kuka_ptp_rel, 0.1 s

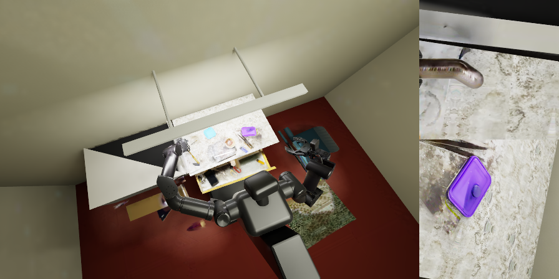R joints 26 -24 -74 -151 -6 71 89, 264 -441 216, 74 31 -60, 40 -92 1, 103. L joints 66 124 57 -85 140 37 41, 578 351 78, 41 6 -91, 14 -99 0, 18. Camera 180 234 1223, 28 -10 -95, -32 -95 0

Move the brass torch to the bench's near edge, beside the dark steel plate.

L: PTP_REL {A1 0.06, A2 -0.06, A3 -0.03, A4 -0.16, A5 -0.02, A6 -0.10, A7 0.06}
L: GRIP(0.0)
